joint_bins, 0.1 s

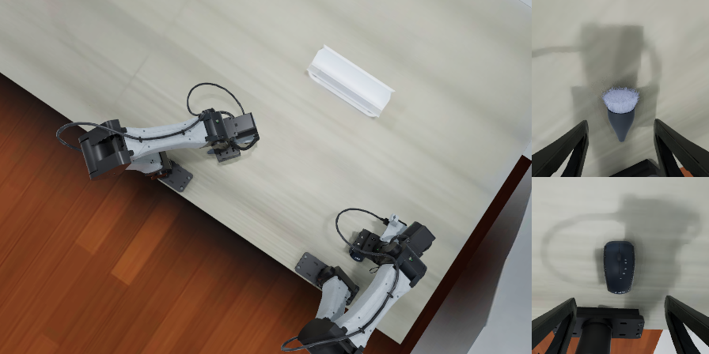R joints -14 65 47 -73 0 -19, 152 -348 110, -1 0 -100, 9 -100 0, 86. L joints -38 80 46 -54 0 0, 172 175 62, 2 -2 -100, -62 -79 0, 66. Camera 105 -10 1157, 4 3 -100, 56 -83 0

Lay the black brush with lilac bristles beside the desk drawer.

128 128 128 128 128 128 224 129 126 134 121 129 129 171
